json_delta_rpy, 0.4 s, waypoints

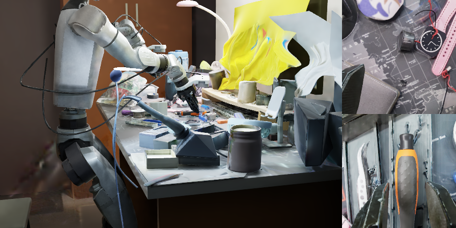R 382 47 27, 51 9 -86, -30 -92 -27, 27. L 288 280 129, 46 -23 -85, -43 -90 2, 74. Camera -53 -1341 273, 23 96 -18, 97 -24 -1

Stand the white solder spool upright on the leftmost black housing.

{"right": {"position": {"x": -8.1, "y": 2.3, "z": 46.2}, "rotation": {"roll": -0.1, "pitch": 0.1, "yaw": 0.5}, "grip": 0.34}, "left": {"position": {"x": -0.7, "y": 1.0, "z": -0.9}, "rotation": {"roll": 0.0, "pitch": -0.1, "yaw": 0.1}, "grip": 0.92}}
